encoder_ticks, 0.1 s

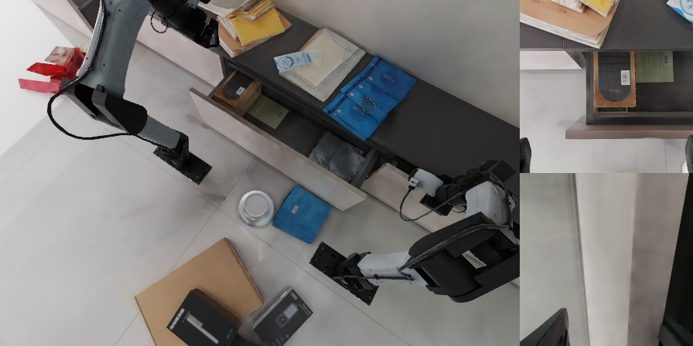R joints -17 98 67 -46 -4 -106, 340 -421 214, 23 1 -97, 97 -1 23, 51. L joints 12 76 99 -85 6 10, 269 370 461, 48 0 -88, 1 -100 0, 98. Camera -103 -79 959, 26 18 -95, 57 -82 0
1858,3168,2807,1527,2001,843,51,2186,2913,3176,1079,2114,2164,98

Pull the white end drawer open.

1849,3179,2823,1393,2051,822,50,2186,2913,3176,1079,2114,2164,98
